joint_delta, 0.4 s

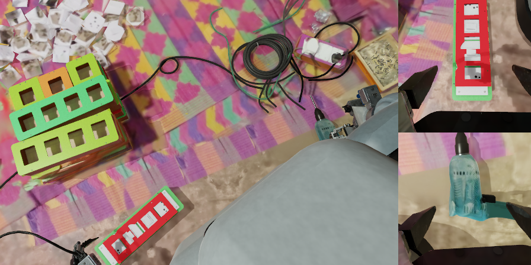R joints -62 -9 -59 113 109 6 13, 7 -464 137, 1 0 -100, -34 -94 -1, 101. L joints 115 7 -15 -99 -23 -24 22, 172 343 172, 4 -57 -82, -100 -7 0, 101. Camera 128 41 1216, 16 -12 -98, -61 -79 0

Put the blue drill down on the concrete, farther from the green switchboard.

R497499497498500499499501 L500500500500500500500501
